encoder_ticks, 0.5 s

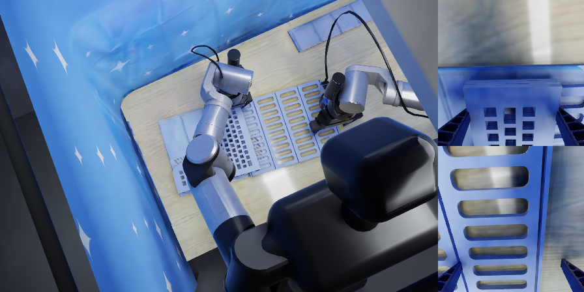R joints -31 -56 49 -109 -59 80 -30, 235 -224 17, -8 6 -100, -15 -99 -5, 103. L joints -70 16 -59 -43 63 77 57, 429 60 29, -1 -1 -100, -14 -99 1, 86. Camera 97 248 1373, 17 -8 -98, -42 -91 0
1697,1414,2611,808,1379,2956,1708,103,1250,2225,1376,1563,2767,2922,2701,86

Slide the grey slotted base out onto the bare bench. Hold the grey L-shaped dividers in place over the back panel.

1705,1397,2608,807,1371,2946,1695,103,1250,2225,1376,1563,2767,2922,2701,45
